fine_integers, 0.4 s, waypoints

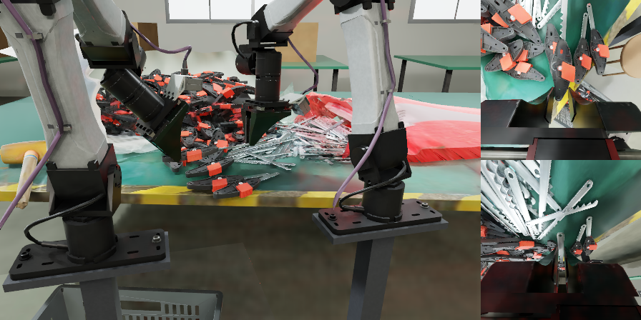R 294 -84 68, -7 4 -100, -96 -28 6, 12. L 238 99 71, 19 -65 -74, -94 -33 5, 30. Camera -462 124 316, 91 -22 -36, -23 -97 0
29358,-8394,6815,25034,-18764,-1268,1216,23757,9912,7113,21102,-14694,7748,2980

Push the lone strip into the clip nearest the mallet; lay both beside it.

28123,-4570,7337,24872,-18932,-1392,0,23999,9429,7561,20851,-14714,8049,0
